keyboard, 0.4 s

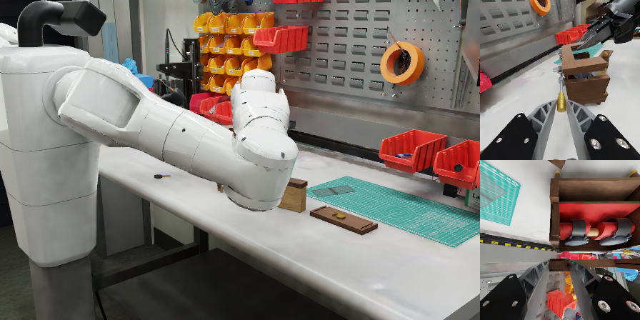R 77 312 1340, 13 50 86, -99 0 16, 27. L -103 343 1433, 87 50 -5, -16 18 -97, 14. Camera 471, 0 28 96, 100 0 0

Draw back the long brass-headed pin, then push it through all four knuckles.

R> x27 L> a32 w5 x14
